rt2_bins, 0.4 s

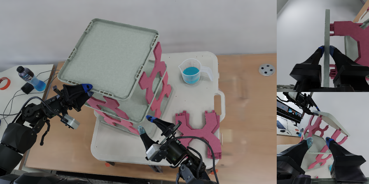R 254 -15 294, 60 76 26, 56 -63 55, 38. L 328 144 376, 51 -86 -1, 2 2 -100, 14. Camera -3 -203 993, 44 27 -86, 14 -96 -23

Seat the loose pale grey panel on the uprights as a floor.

0 128 128 128 128 128 128 150 129 128 127 128 128 128 255
